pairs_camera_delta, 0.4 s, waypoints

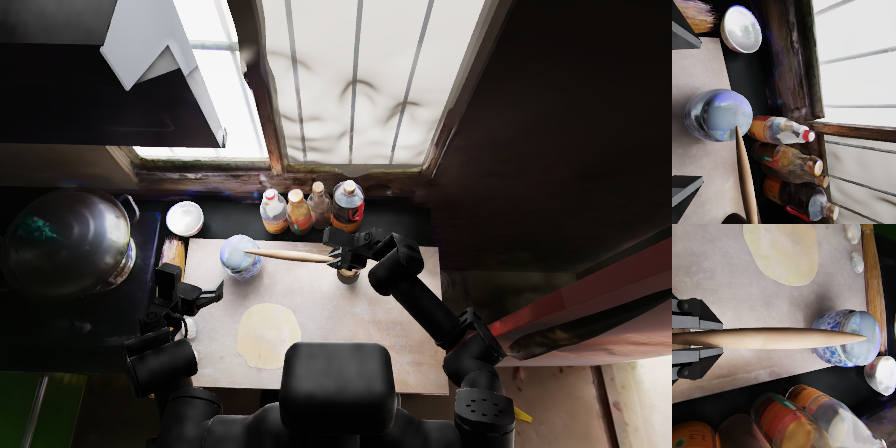R -7 103 1193, -58 26 77, 11 -91 39, 18. L -333 126 1055, 24 -49 84, 96 25 -12, 107. Camera 1286, 1 -39 -92

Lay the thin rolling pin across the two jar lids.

R: position x=+1 y=+0 z=+2 rotation rx=+0.2 ry=+0.1 rz=-0.2 grip=-18 | L: position x=+4 y=+8 z=+5 rotation rx=-0.9 ry=+0.5 rz=-3.7 grip=-6
